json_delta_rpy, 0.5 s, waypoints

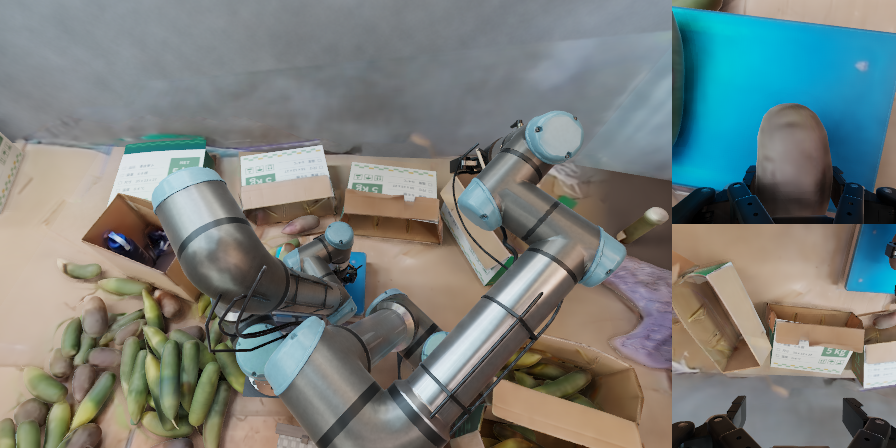R 377 -267 629, 50 1 -86, -2 100 0, 88. L 264 65 163, -8 7 -99, 10 -99 -8, 66. Camera -160 30 1272, 51 3 -86, 4 -100 -1

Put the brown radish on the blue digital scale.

{"left": {"position": {"x": -10.7, "y": 3.1, "z": -1.4}, "rotation": {"roll": -0.1, "pitch": 0.1, "yaw": -5.3}, "grip": 0.29}}
